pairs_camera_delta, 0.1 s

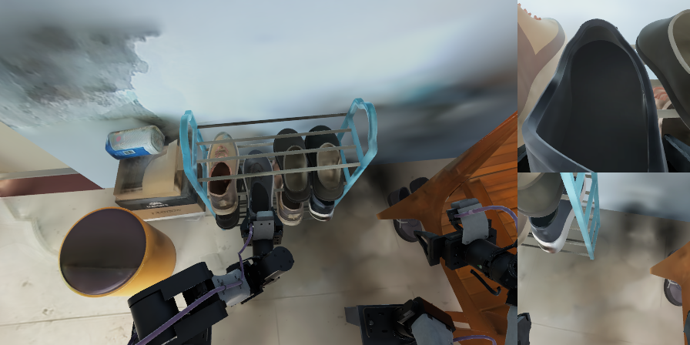R 409 130 607, -16 -26 95, 96 -25 10, 89. L 5 115 768, -6 -80 60, 100 -6 2, 64. Camera 1276, -2 -42 -91

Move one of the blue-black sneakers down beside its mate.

R: position x=+0 y=+0 z=+0 grip=+1 | L: position x=-1 y=+11 z=-35 rotation rx=+0.4 ry=+1.8 rz=-4.8 grip=-41
